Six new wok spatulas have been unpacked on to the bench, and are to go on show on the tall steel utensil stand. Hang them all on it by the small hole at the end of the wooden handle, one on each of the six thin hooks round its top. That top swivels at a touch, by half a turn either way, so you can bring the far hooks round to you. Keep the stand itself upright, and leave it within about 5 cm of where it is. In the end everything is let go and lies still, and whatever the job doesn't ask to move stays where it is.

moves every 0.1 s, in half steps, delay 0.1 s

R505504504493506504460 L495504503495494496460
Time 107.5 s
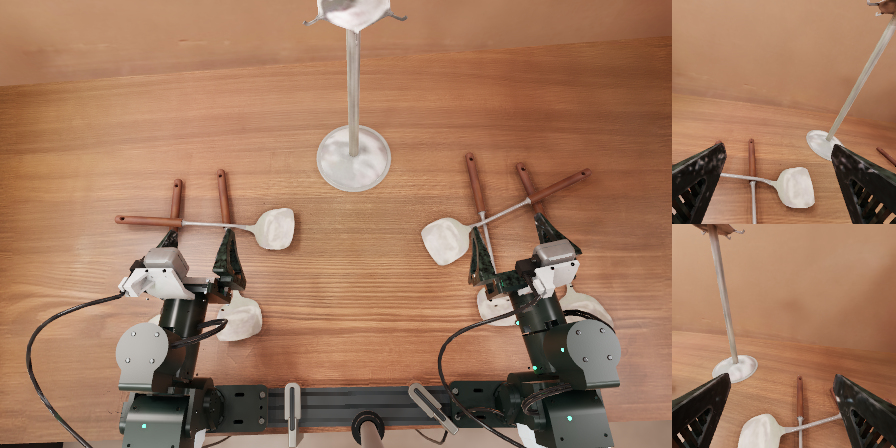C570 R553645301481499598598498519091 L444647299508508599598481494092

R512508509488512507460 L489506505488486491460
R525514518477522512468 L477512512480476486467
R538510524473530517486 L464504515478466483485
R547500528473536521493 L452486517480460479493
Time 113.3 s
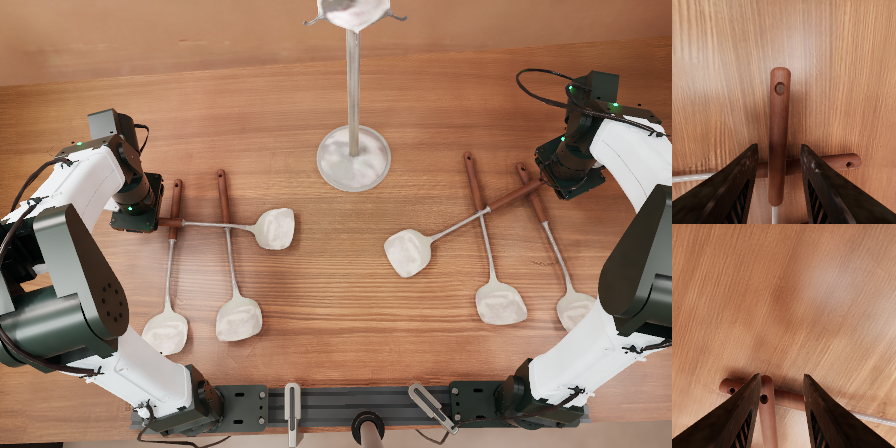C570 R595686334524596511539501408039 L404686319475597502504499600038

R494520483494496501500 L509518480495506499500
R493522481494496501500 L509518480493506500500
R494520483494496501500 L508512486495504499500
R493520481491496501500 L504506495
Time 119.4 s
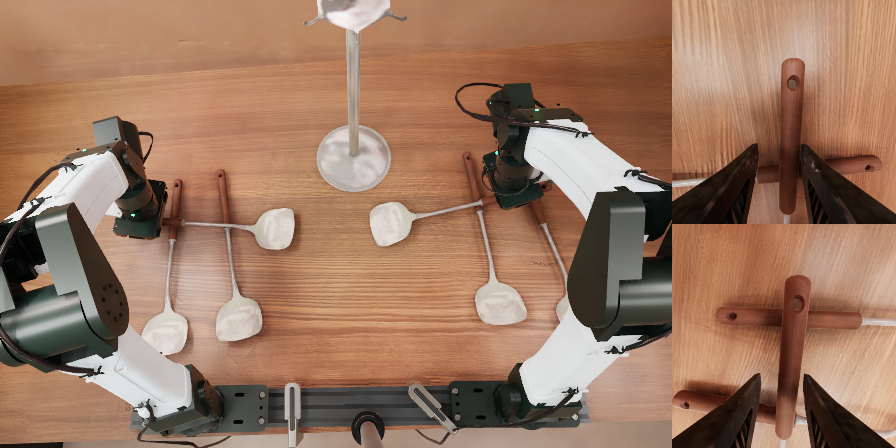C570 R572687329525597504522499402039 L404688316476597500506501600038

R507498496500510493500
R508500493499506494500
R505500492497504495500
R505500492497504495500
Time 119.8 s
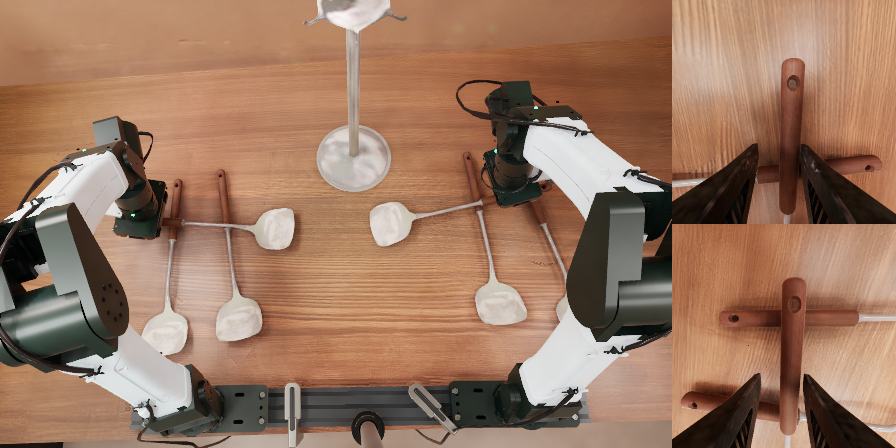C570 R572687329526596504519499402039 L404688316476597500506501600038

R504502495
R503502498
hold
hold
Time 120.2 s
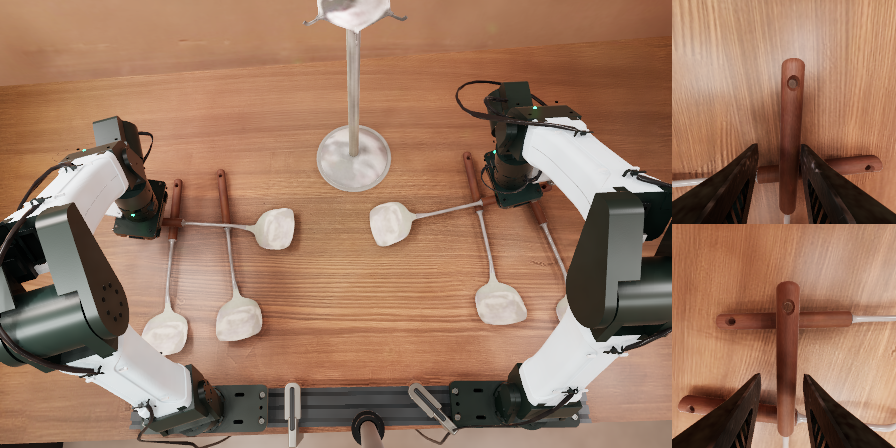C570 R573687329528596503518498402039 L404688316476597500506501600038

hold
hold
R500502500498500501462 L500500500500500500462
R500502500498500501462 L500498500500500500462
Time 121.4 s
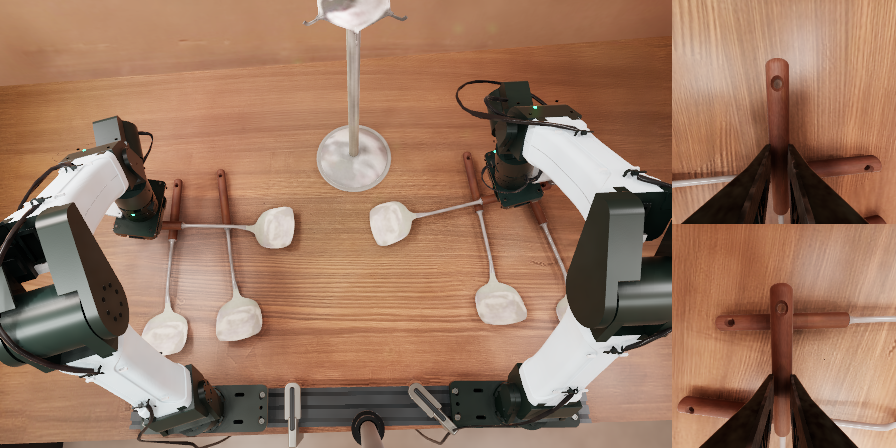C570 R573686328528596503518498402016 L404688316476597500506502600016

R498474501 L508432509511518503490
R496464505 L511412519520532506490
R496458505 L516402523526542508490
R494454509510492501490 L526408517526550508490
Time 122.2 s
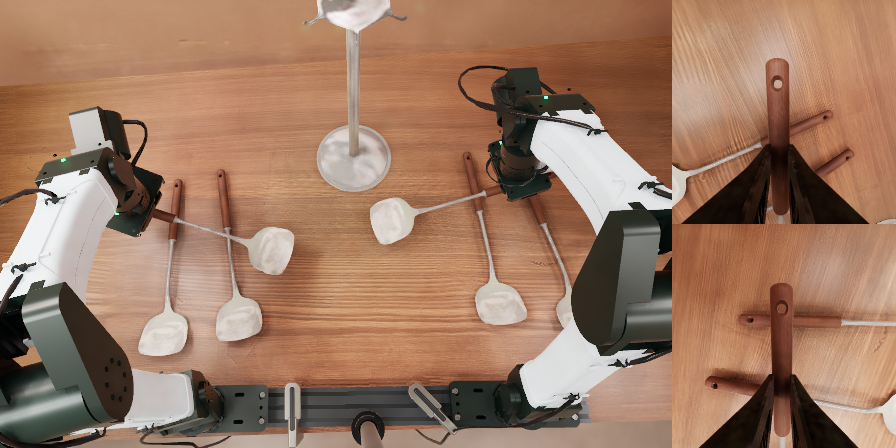C570 R572676331528595513527505404016 L409668318475594524539487591016

R489454490515448493490 L543428514523556507490
R489454490514446492490 L546428514523556507490
R486452492515446493490 L546430514523556507490
R481452495515444493490 L549430515523558507490
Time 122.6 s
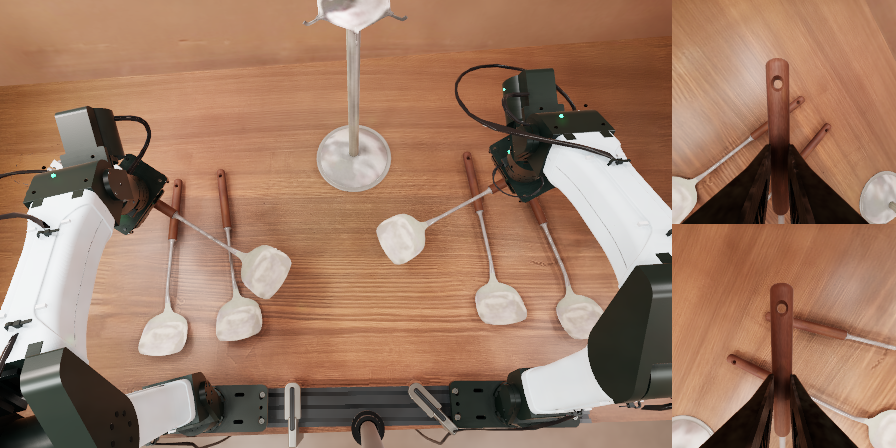C570 R571668331526592529549513414016 L415659320480589540561480576016

R478454495515444493490 L550430514525558506490
R475454494515442493490 L553430515526558508490
R474454492515442493490 L556430515526558508490
R474452495517442494490 L558430514526558508490
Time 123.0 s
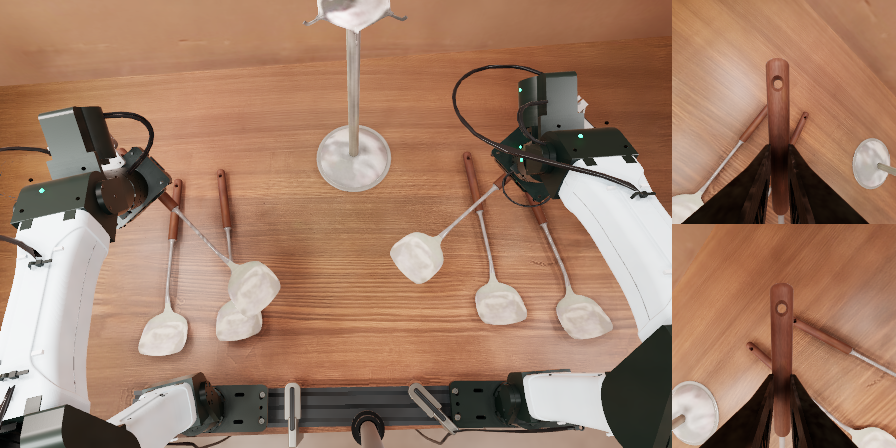C570 R569660332520588544570519431016 L421650322488584553579476556016

R472450496517444494490 L558430514526558508490
R472450496517444494490 L560424518527558507490
R470450497517444494490 L561416519530558507490
R470450497517444494490 L563408523535558507490
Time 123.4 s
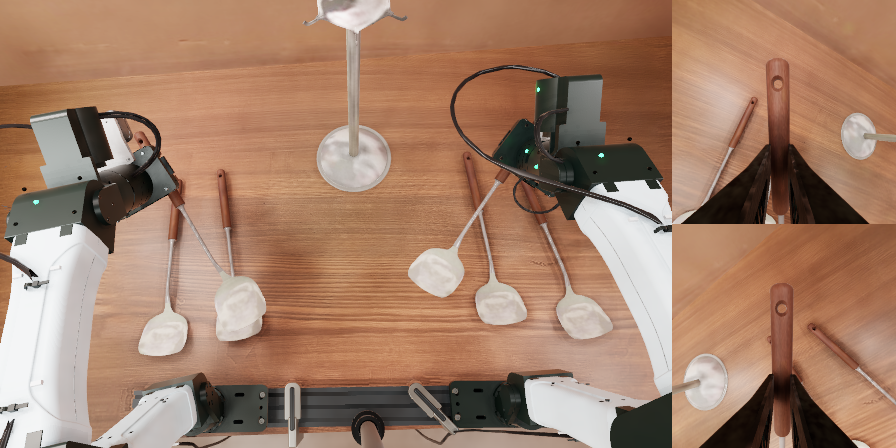C570 R564650333509582557586523454016 L428645323501580559591475533016

R470450497517444494490 L562398525537558508490
R468444501520444495490 L562392525539560507490
R465436505523444495490 L564390524539560507490
R462426507526444496490 L567392522539560507490
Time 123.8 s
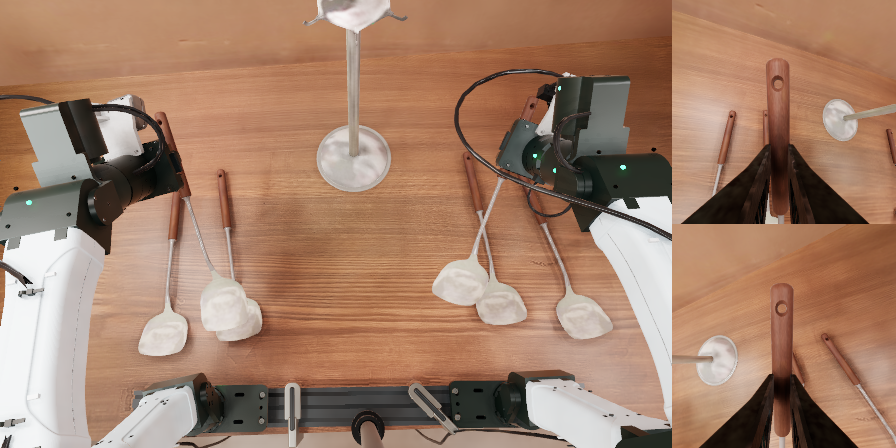C570 R560645332496578562595522477016 L435637326515574566597475506016

R460414510528444497490 L568398520537560508490
R458406511531444497490 L569402517536560506490
R456406508531442497490 L569408517535560507490
R454410505528442497490 L570414516532560506490
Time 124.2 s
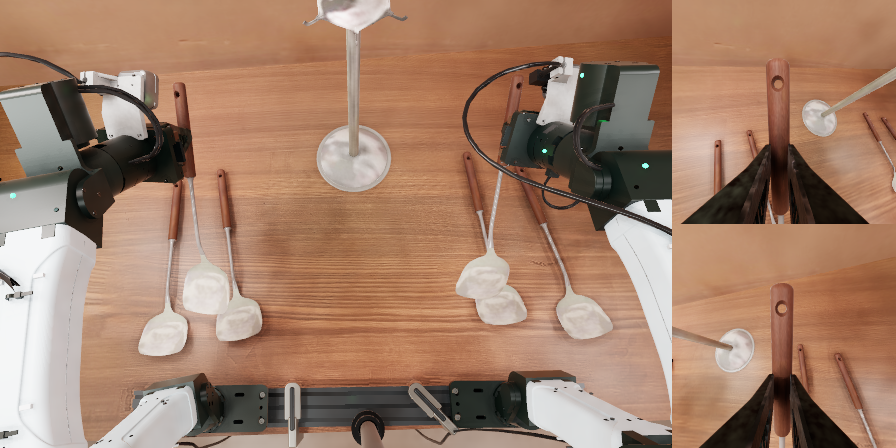C570 R555635335481571568598522504016 L443627330531565570595479477016

R453412503528442497490 L571416513532560506490
R450412507528442497490 L571416513534560505490
R449420508527442498490 L571414513534560505490
R446426512524442497490 L570416511534560505490
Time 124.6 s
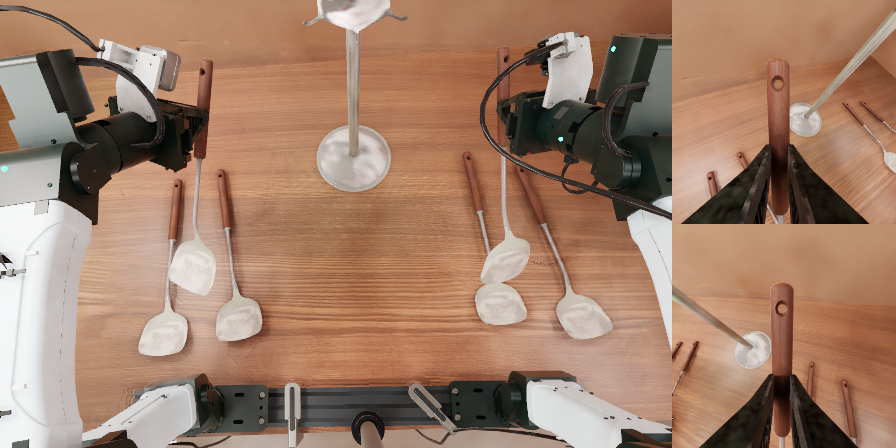C570 R549622336465563569593517532016 L452619333547560565586485452016

R443428511524444497490 L570416511535560504490
R440428513527444498490 L569418510533552504490
R440432508525448499490 L566422509529544501490
R451446504521456499490 L553432503523532500490
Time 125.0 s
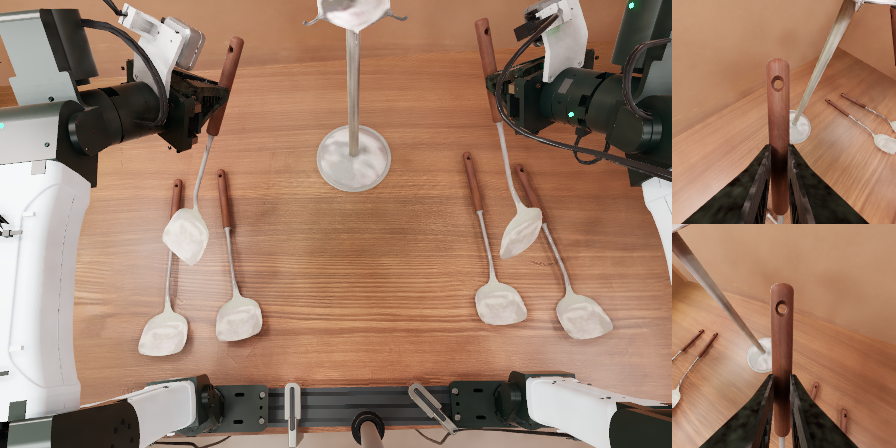C570 R543612339451558565584511554016 L461612336560555558573493431016

R452456501519458500490 L543440502518522499490
R454462502517460501490 L538448501515514498490
R454464502517464501490 L534450503512510497490
R458468500514468501490 L529452501511506498490
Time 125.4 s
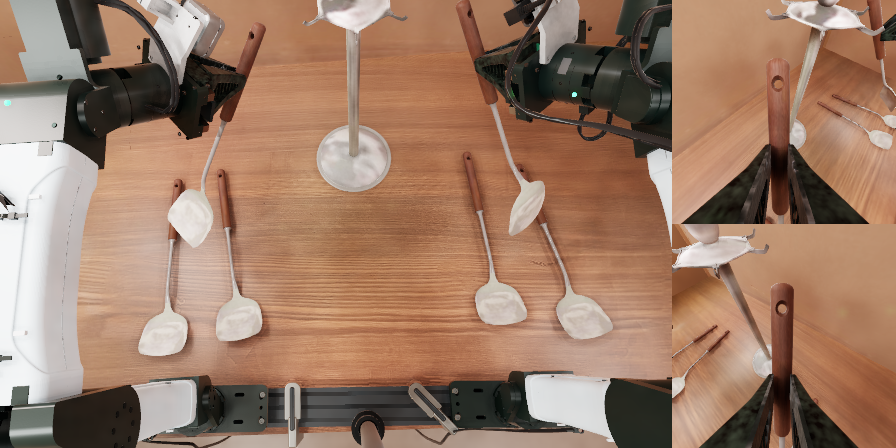C570 R538608340442555560574506567016 L466609337564554555567496426016

R469476495511474503490 L518456503510504497490
R472478496511478503490 L513460502510502497490
R473480498509478504490 L512464500508502498490
R471480499508478502490 L513464502508502498490
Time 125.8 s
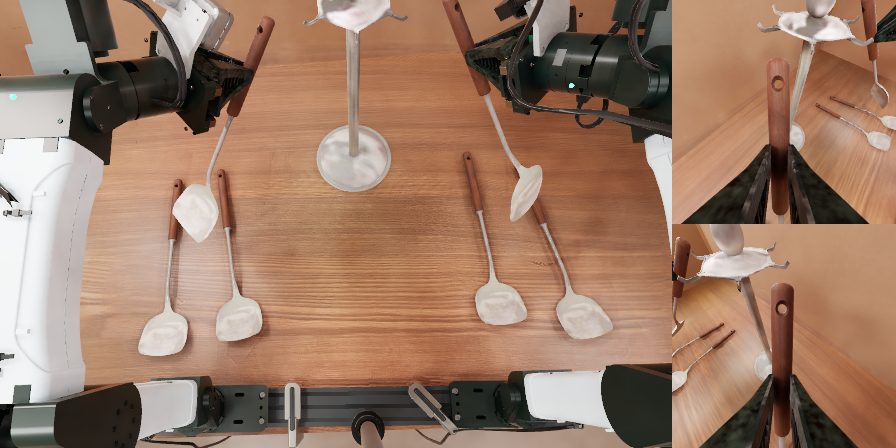C570 R535605341437553557569503573016 L468608337564553555567496426016

R471480499508478502490 L513462502510502497490
R473482498509482504490 L513462502510502497490
R475482497508486505490 L515460502510502497490
R479484496505488504490 L514460503511504498490
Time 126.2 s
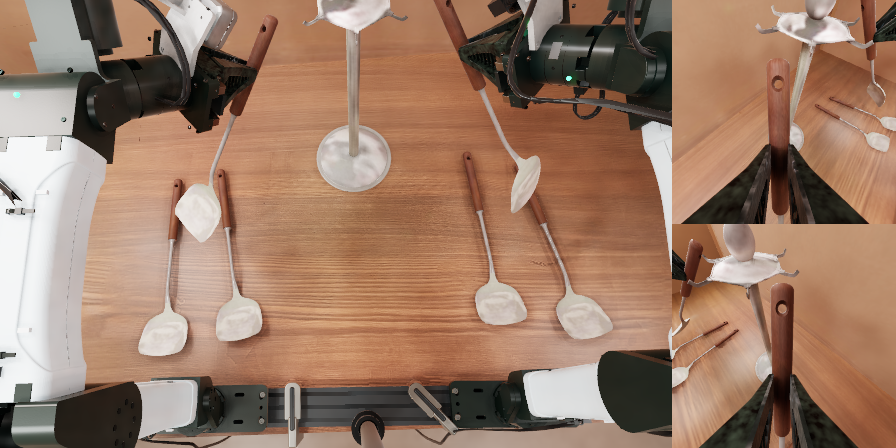C570 R533605341435553555565501576016 L469607338564553555567496426016

R482484497505490504490 L511462503511504498490
R485486498505492504490 L507462500511502498490
R485490495503492505490 L506464499510502497490
R487490494503492505490 L508464498510502497490
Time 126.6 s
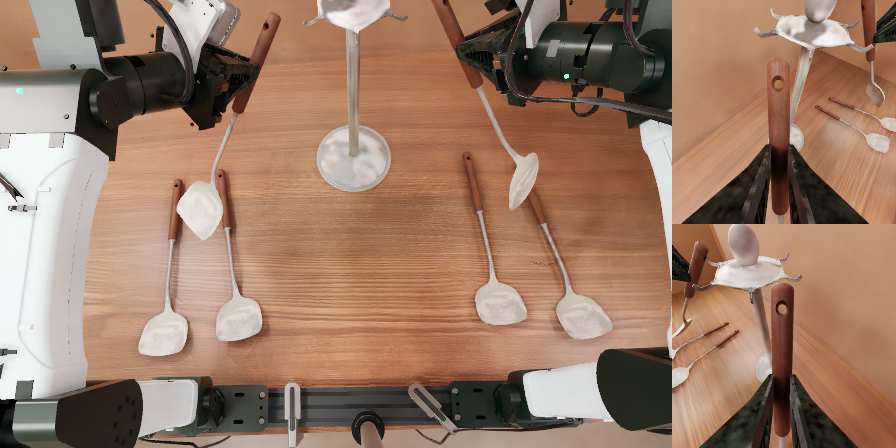C570 R532604341435552555564501577016 L469607338564553555567496426016

R488490496503492505490 L508464498511504498490
R488490496503492505490 L508468498508504498490
R492492498504494502490 L505476497506502499490
R495494499 L505488497
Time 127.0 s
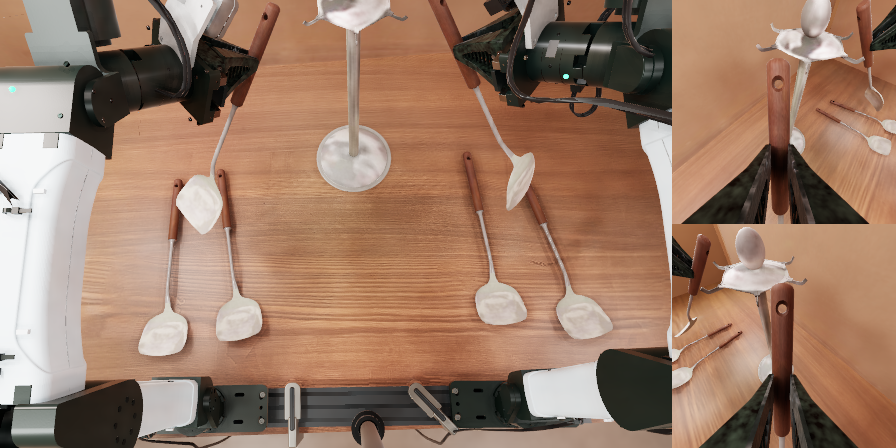C570 R531603340432551553562502578016 L470603339565551557567499425016

R498496501 L504496495
L502496496
L501496497
L501496497
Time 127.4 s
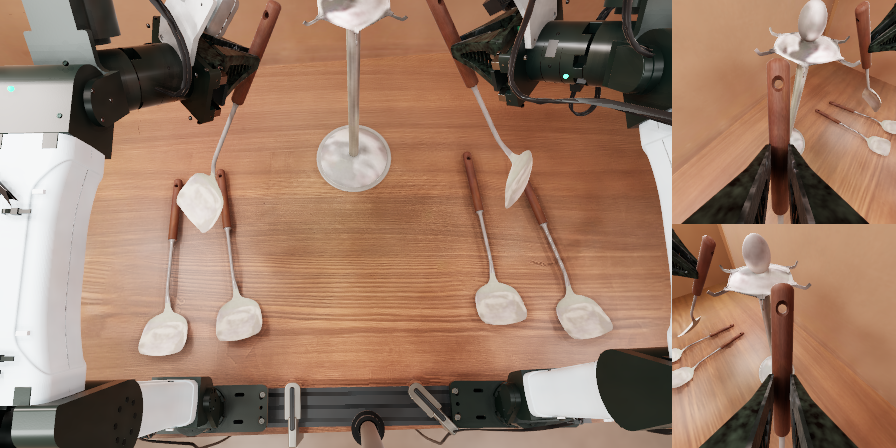C570 R530603340431550553561501579016 L470603338565551556566498425016

hold
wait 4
R492502495 L510496494
R483502491 L522492489
R484504489 L520494490
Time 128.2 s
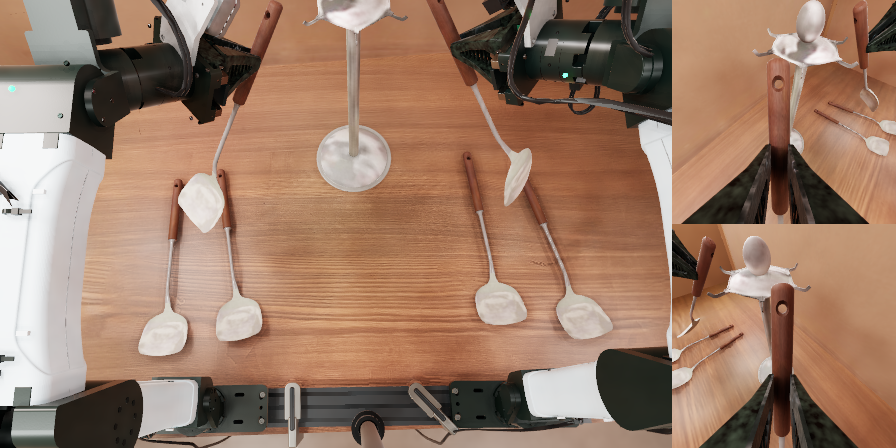C570 R529602341431549553560499580016 L472603338566551555565497424016

R488508484 L515492491503498501490
R491510482496506500490 L510494494504496502490
R492510479496506500490 L510498494
R495506477496506500490 L506504494
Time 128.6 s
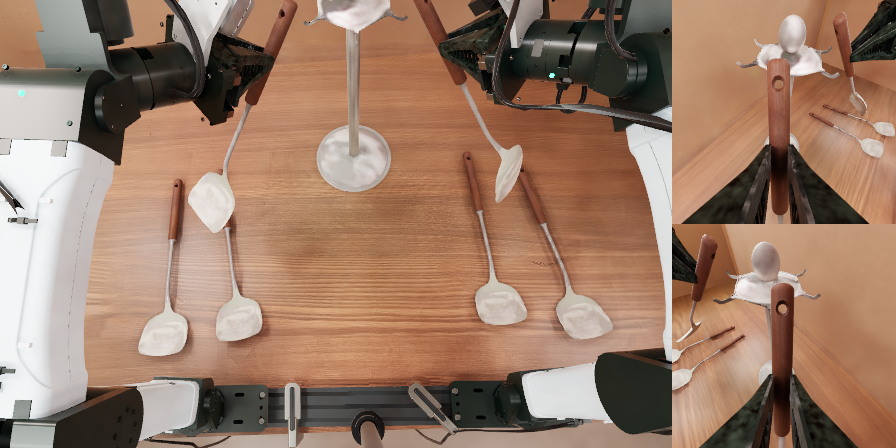C570 R526603340430549552560499580016 L476600336568549555564498423016

R496504479497506499490 L504510500501494502490
R494506483 L505512501501494502490
R494510483 L506520499498494504490
R496510486496506500490 L504530500495494503490
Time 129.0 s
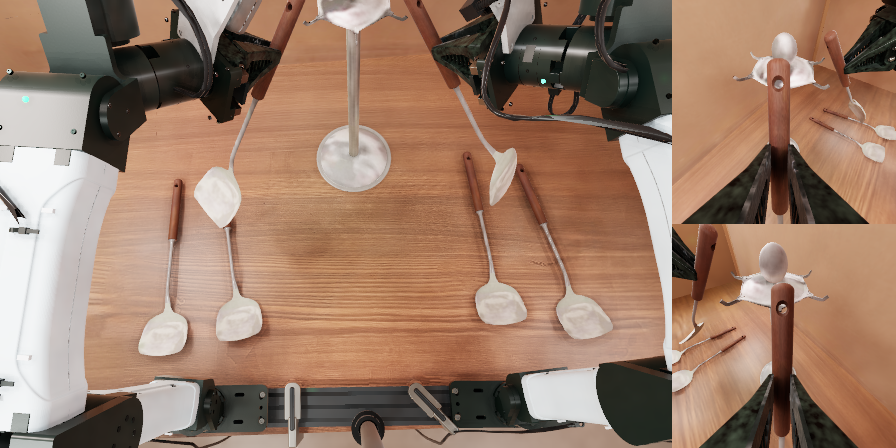C570 R524602339430548553560498580016 L478598336568547557564501423016

R502510487497506499490 L500534504495494503490
R503508486497506499490 L495534503493494504490
R505506485 L492530502493494504490
R505504485 L492528502493496504490
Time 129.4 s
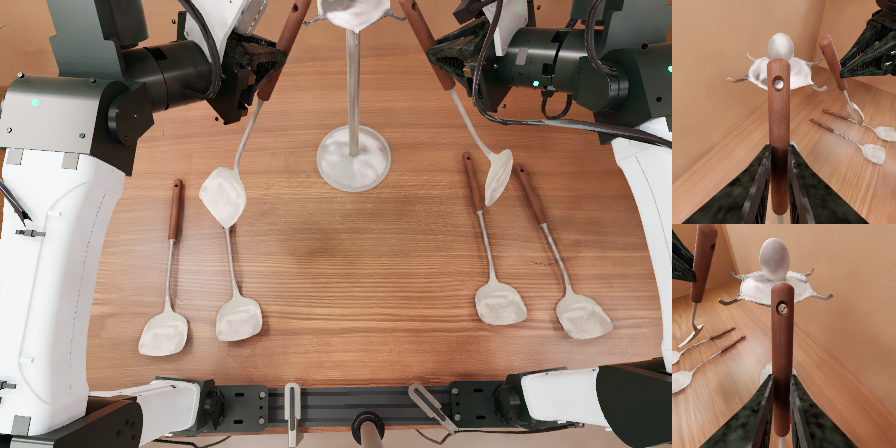C570 R523603340431548553560498580016 L479598336568546557564501423016

R505504485 L494528501495496503490
R505504485 L494528501495496503490
R504500488 L494524501495496503490
R502500492 L496512500
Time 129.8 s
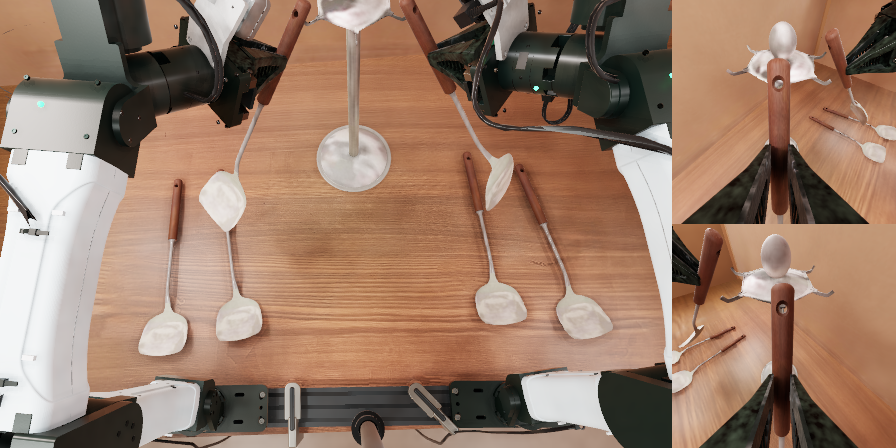C570 R524603338431549554561498579016 L478601336567548557565500424016

R501504497 L497504499
R502506499
R500504500
hold
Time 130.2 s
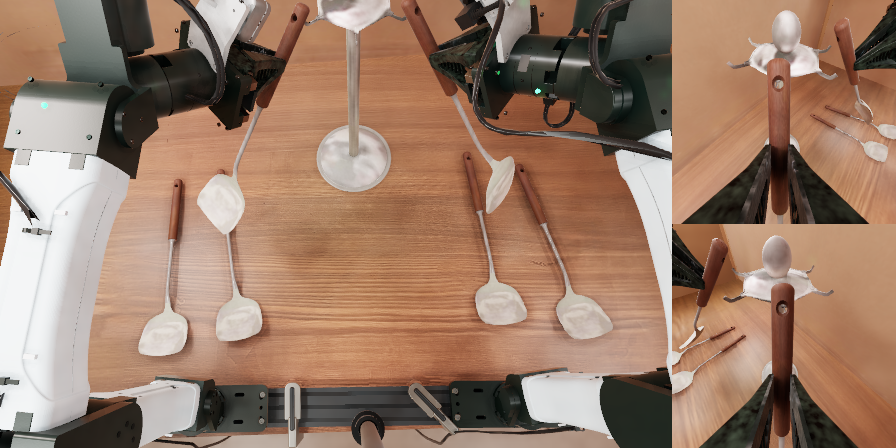C570 R524603338432549554562499579016 L478602336566549557566500425016

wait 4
R500504500
R499506498503498501490
R499504498
hold
R499490498508500502490
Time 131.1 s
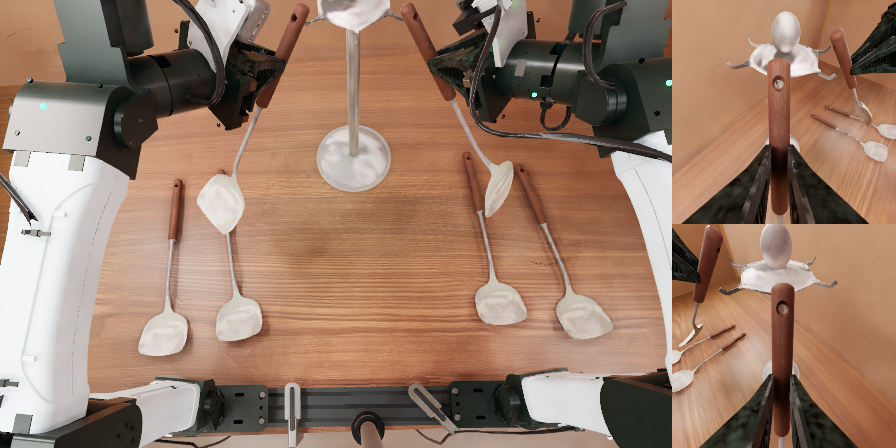C570 R524605338432550554562500579015 L478602336566549557566500425016

R499488498508500502490
R499490498
R499492498
R498496501
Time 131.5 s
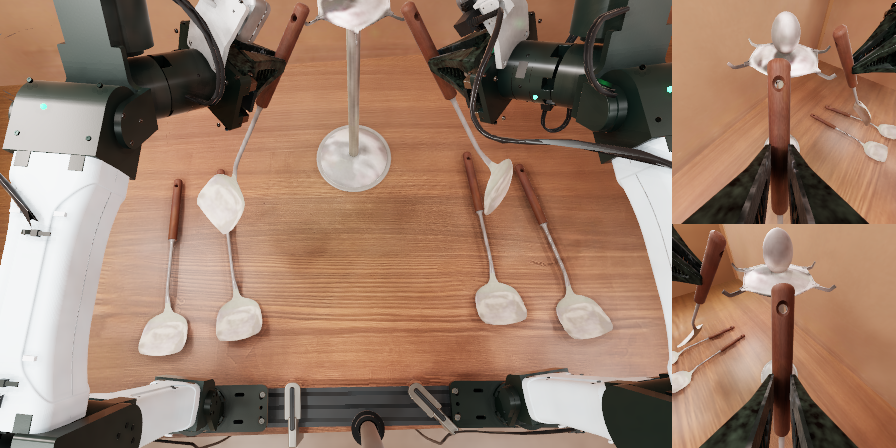C570 R524605338432548555562498578016 L478602336566549557566500425016

hold
hold
hold
hold
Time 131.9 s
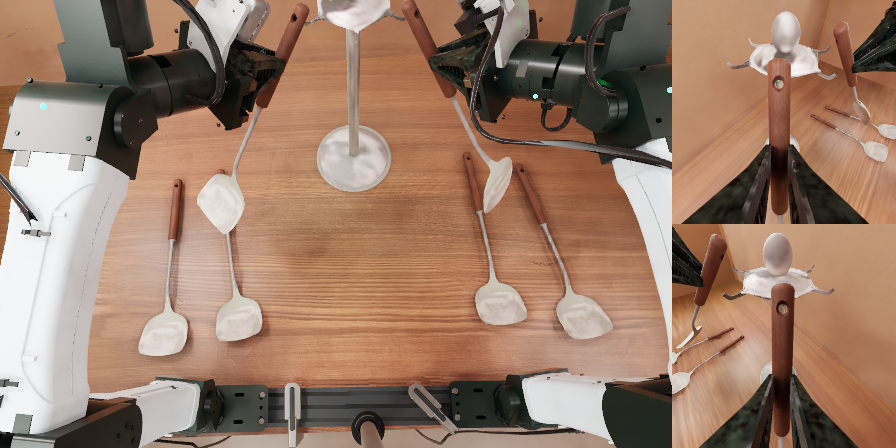C570 R524604338432547556562497578016 L478602336566549557566500425016

R499504503497498499490 L499504503
R499506503 L500508504498500501490
R499508505 L501512506
R498512508496498500490 L500514507496500500490
R499516510 L501518509494500501490
R498520513493498500490 L500520512494500501490
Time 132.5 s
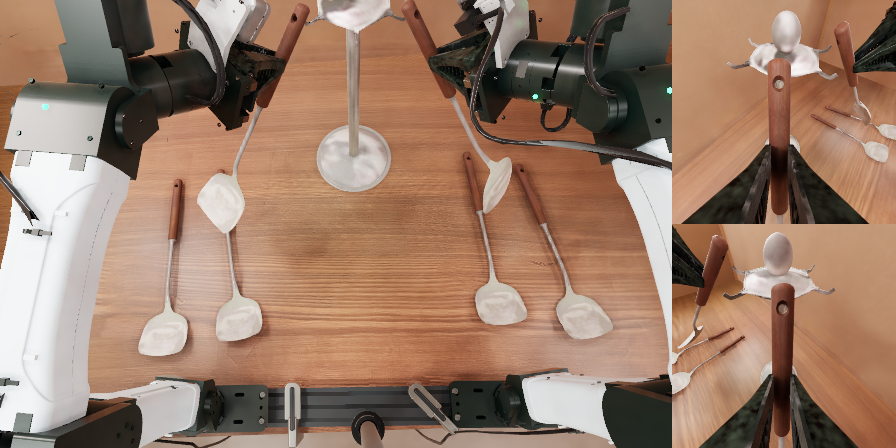C570 R524604338431547555562498579016 L478602336566549557566500425016

R498524515493500500490 L501524513491500501490
R498526515492500498490 L500528516491500501490
R499530517492500498490 L501530518491500501490
R498532520490500499490 L501532518489500502490
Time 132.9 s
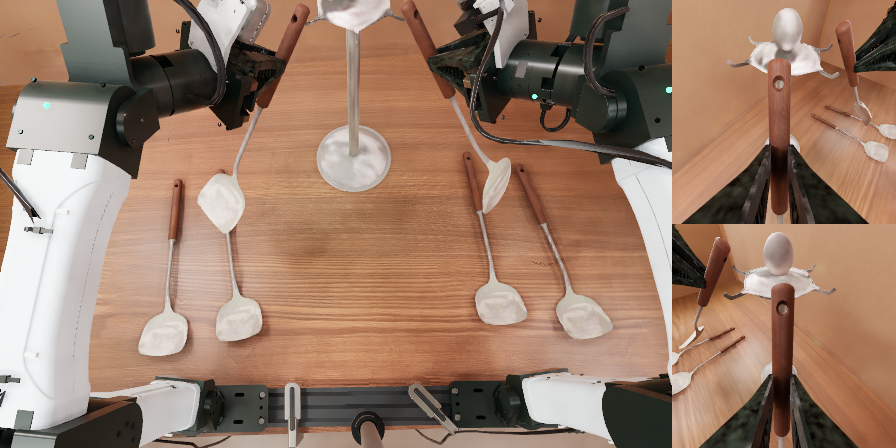C570 R524605338431548555562498579016 L478603337566549557566499425016

R498534520490500499490 L501532518489500502490
R498534520489500497490 L501532518489500502490
R497532518490500499490 L500530516491500501490
R497530518492500498490 L501526513491500501490
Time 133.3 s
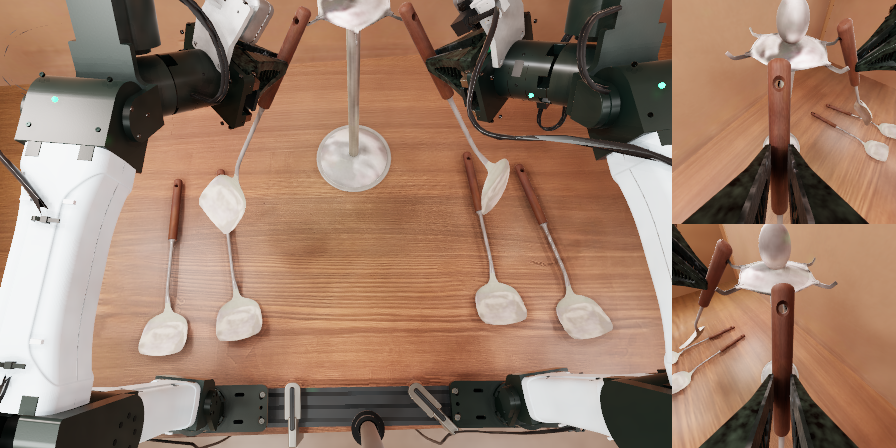C570 R523607339431549554562500579016 L478605338566551556566498425016

R498526515492500498490 L501524513491500501490
R499524514492500498490 L501524513494500501490
R499524514492500498490 L500522512494500501490
R499522514495500499490 L502520511494500501490
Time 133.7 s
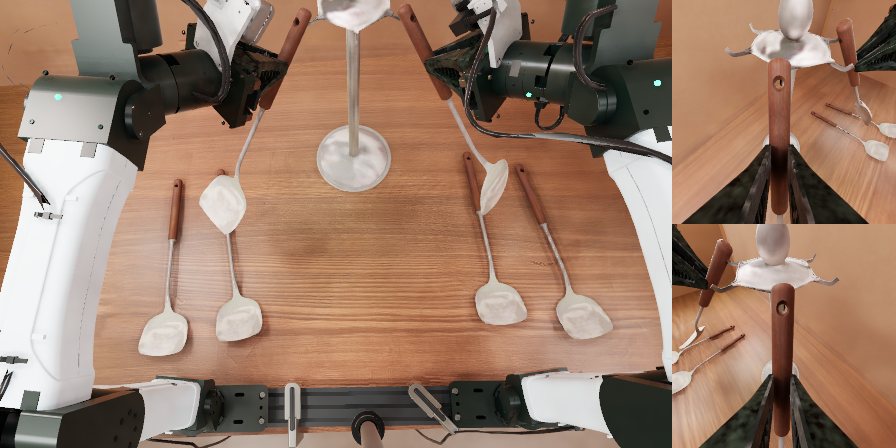C570 R523607339431549554562500579016 L478606338566551556566497425016

R494524518497498499490 L507524515502502496490
R490522518501498502490 L514528519513506490490
R487520513505498504490 L517530513509506488490
R488522507505500509490 L515520498504502488490
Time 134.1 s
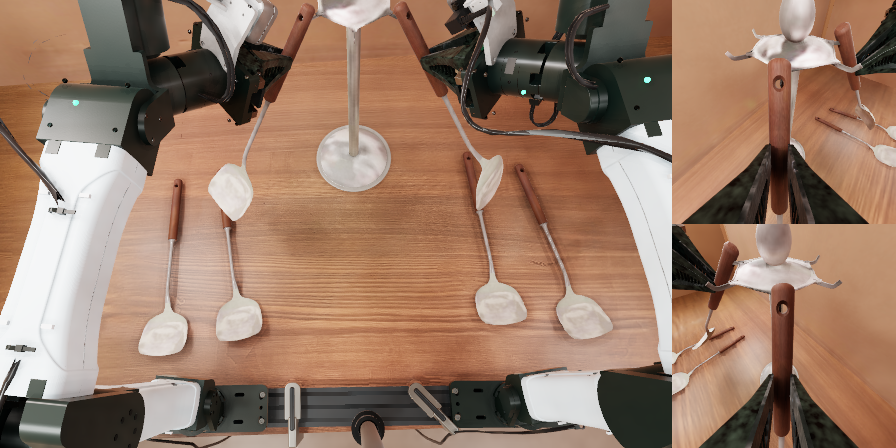C570 R522608342430546554560498580016 L480607342569543558564502423016

R488524503504500514490 L514520496502500485490
R483526499504500519490 L520522498505502481490
R477526497506500522490 L525522499507502477490
R474526495506498525490 L529522499506504475490
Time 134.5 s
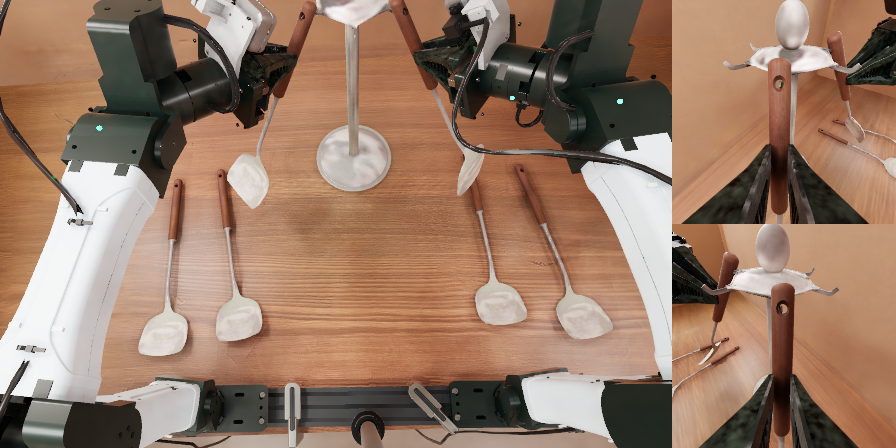C570 R520609345427533559561495579016 L481608344572530563565504424016

R473524493504496526490 L528520497506504475490
R473522491501496525490 L528518497504504476490
R477520488498496520490 L525516494500504481490
R478520487500494519490 L523516495500506481490
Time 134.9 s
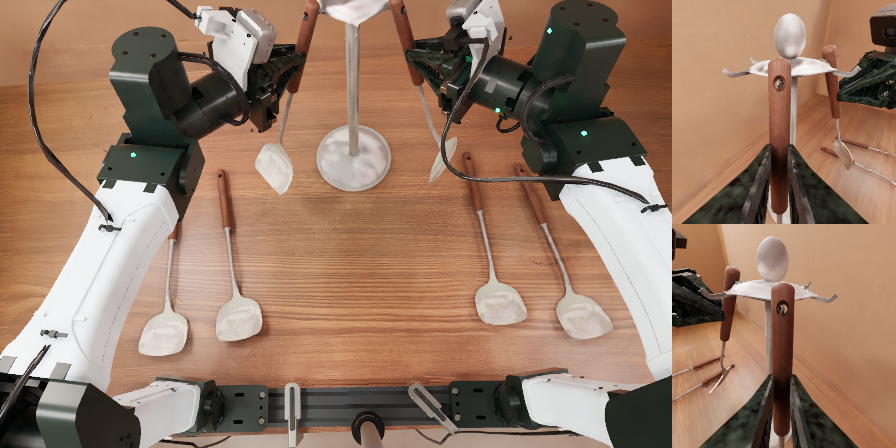C570 R518610346424518562562496578016 L484609345574515565566504425016

R478518490504494521490 L522516498505506478490
R479516492506494525490 L520512502509506476490
R480512494506494525490 L518510506509504476490
R485508495505494523490 L512504504505502478490
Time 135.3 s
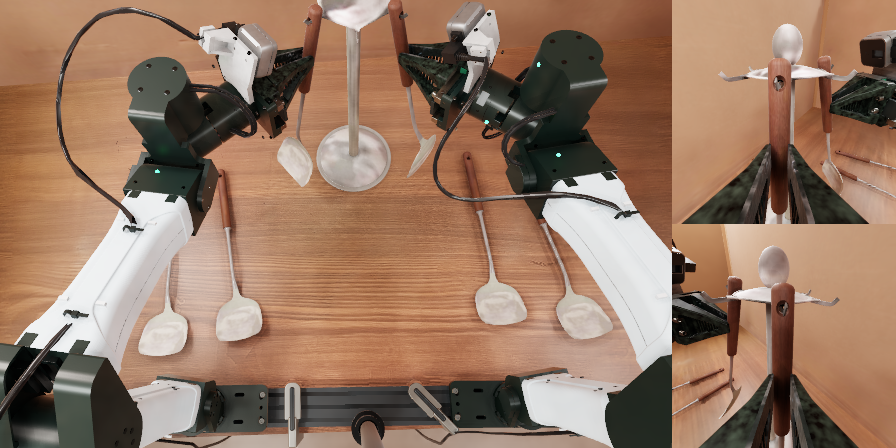C570 R515611346421504562562497579016 L486610345576500565564504424016

R495504496502496520490 L507500503503502482490
R498504497498498513490 L502500503500500488490
R499504498495498508490 L500500504499500494490
L500500504
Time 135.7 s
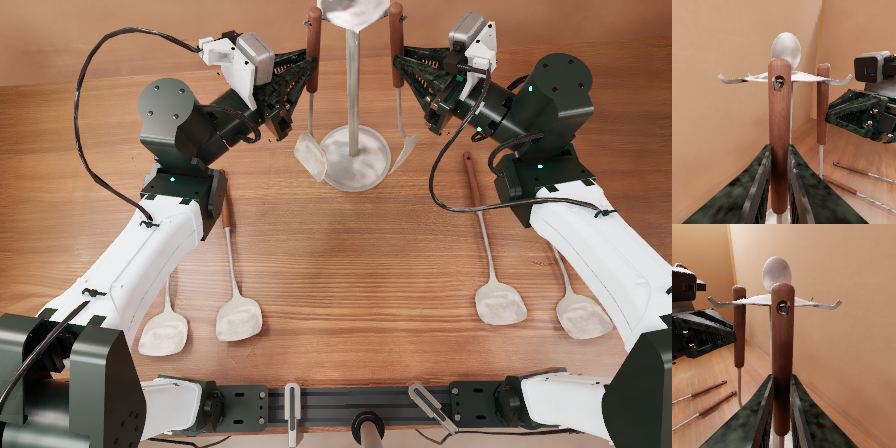C570 R514611345420496560560500580016 L487610345577494563564501423016

L501500506
L500500507
L499500505
R503504501 L500500504
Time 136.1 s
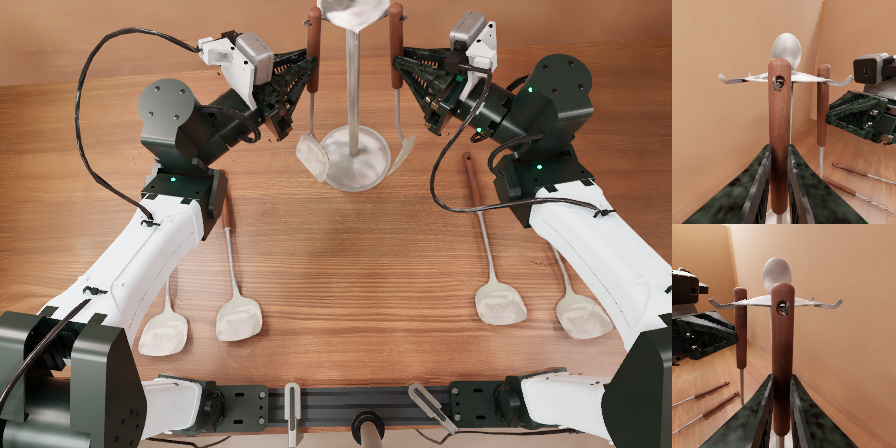C570 R514611345420496560560501580016 L487611345577493563563500423016

R503504501 L500498504
hold
hold
hold
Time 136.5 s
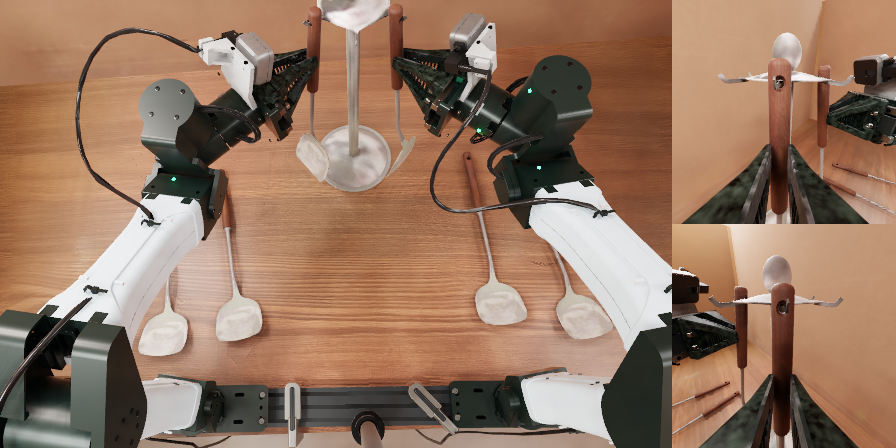C570 R514612345420496560560501580016 L487611345577493563563500423016

hold
L501496502
L501496502
R503500501502502499515 L503492505502500499514
R503500501502502499515 L507490508502500499510
R512500493500502500512 L511484514502500499508
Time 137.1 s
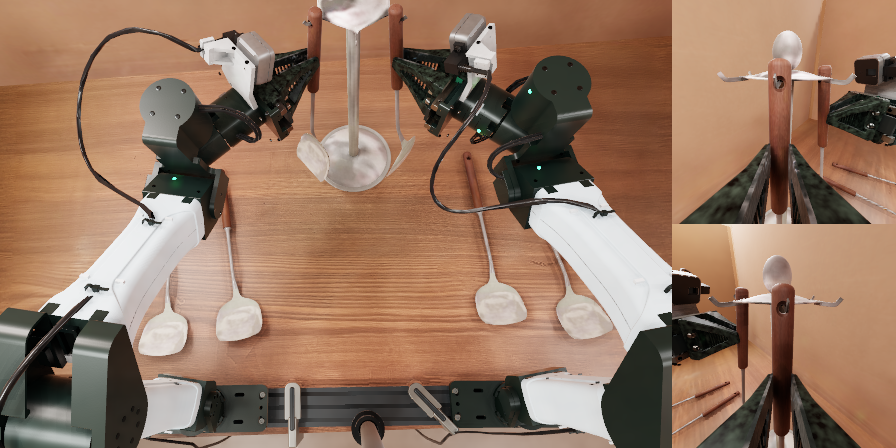C570 R514612345420496560560501580029 L488610346577493563563501422026

R521502485 L514482519
R532502471 L509490515497494499500
R547490462 L503500510496490500500
R545482459505498501500 L499504503497484499500
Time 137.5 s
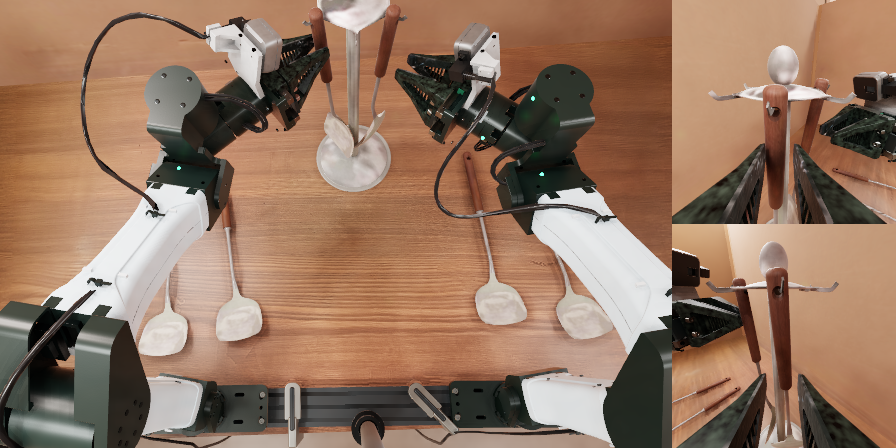C570 R519615343421498562561503579029 L491608347578492562563501422026

R536480462505496501500 L499500498500480500500
R534490463 L500500493500474500500
R539498460 L499502487498470501500
R551514460495500496500 L497506483499466503500
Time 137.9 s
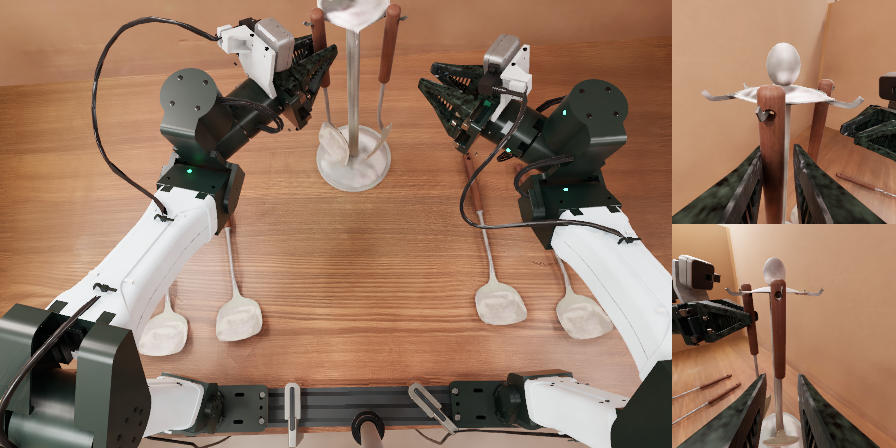C570 R525614339421497562561502579029 L493607347572492569569499428026

R557526459491502494500 L495506484499462503500
R547522465493502492500 L491508489499468503500
R543534471490504487500 L491508489500462504500
R544546476483508484500 L491512489500458504500
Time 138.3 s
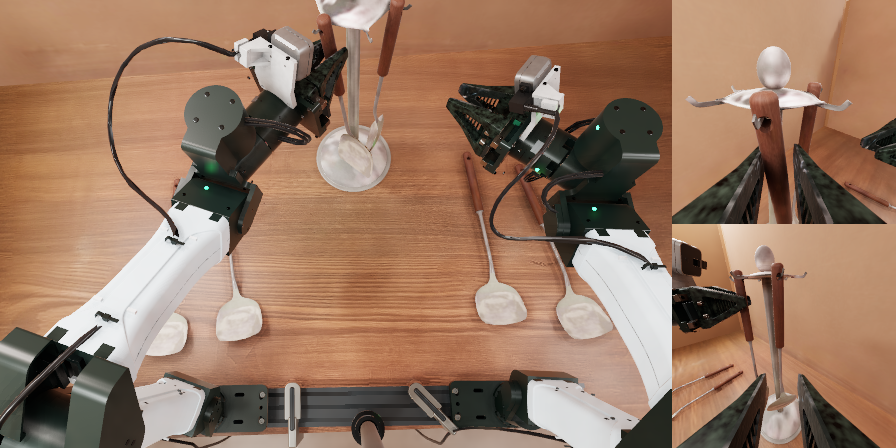C570 R534620334423505564564509576029 L496606346562491578578500438026

R536536483489508486500 L489516490498462504500
R535538488491510482500 L490516492498460504500
R537550492485512479500 L492516491498456504500
R533534496491510482500 L488516491499462505500
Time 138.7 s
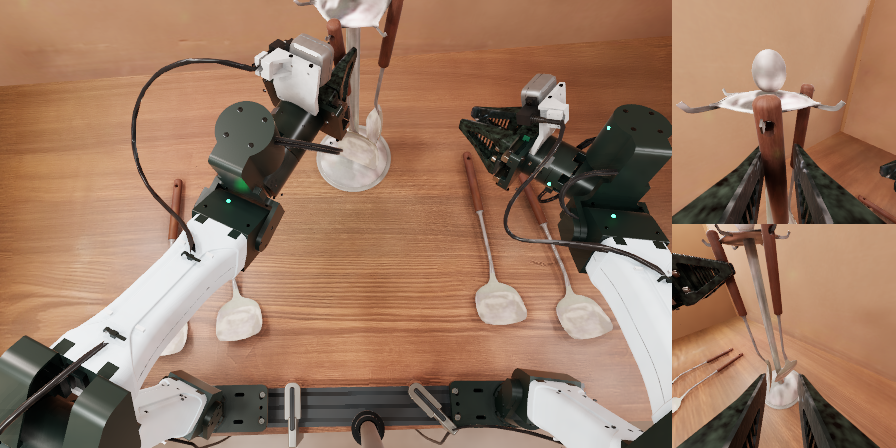C570 R540631332427520565568517571029 L498606344547491588588500452026

R534532503492512479500 L484516493497462507500
R538542505487514478500 L485516495497460507500
R544550511482518474500 L489516497496458505500
R546550519481520472500 L491514501496460505500
